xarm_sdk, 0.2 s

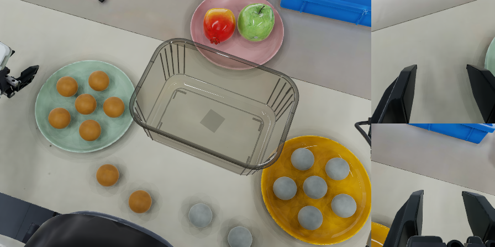R 403 -282 98, 87 9 -49, 20 -96 18, 39. L 324 373 61, 85 -5 -52, -17 -96 -20, 49. Camera 68 -43 695, 35 12 -93, 33 -94 0
right.set_servo_cartesian([403.2, -282.4, 97.9, 160.1, -58.4, 29.1])
right.set_gripper_position(400)
left.set_servo_cartesian([323.6, 372.6, 61.3, -159.1, -56.4, -27.8])
left.set_gripper_position(512)

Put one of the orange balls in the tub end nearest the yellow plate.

right.set_servo_cartesian([398.7, -246.3, 114.2, 167.7, -51.8, 30.9])
right.set_gripper_position(399)
left.set_servo_cartesian([323.8, 345.2, 89.2, -162.2, -54.5, -36.2])
left.set_gripper_position(509)
